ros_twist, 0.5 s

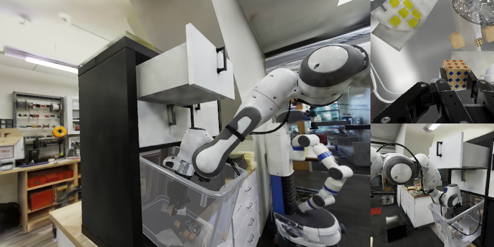R 789 44 87, 36 8 -93, -89 33 -32, 28. Camera 370 518 398, 57 -82 5, -82 -57 -6

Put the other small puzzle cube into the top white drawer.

twist: {linear: {x: -0.056, y: 0.016, z: 0.114}, angular: {x: -0.14, y: -0.34, z: 0.00}}
gripper: {position: 0.000}
